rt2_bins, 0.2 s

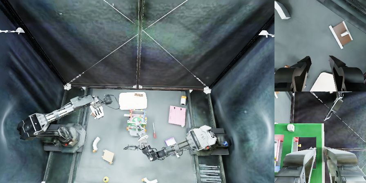R 65 2 234, 89 46 0, 0 -1 100, 15. L 147 266 180, 1 -3 -100, 86 51 -1, 33. Camera -212 12 1254, 44 -1 -90, 2 -100 2

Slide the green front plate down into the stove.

0 128 127 117 125 126 128 255 128 128 128 128 128 127 120
